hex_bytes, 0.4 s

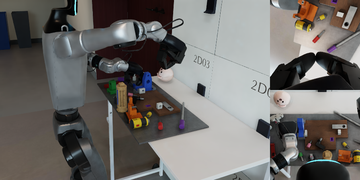R 115 293 859, -18 97 -15, 77 24 59, 0, tips -13 83 122, -12 91 121, -50 44 58. L 0 480 1158, -1 100 5, 94 -1 35, 16, tips 7 72 122, 10 96 128, 46 41 54. Camera 514, 0 40 92, 100 -1 0

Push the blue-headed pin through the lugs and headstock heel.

800800800800800800FFF8008008008008008008008008007C57EE8087F579E76EFFF800800800800800800800800800
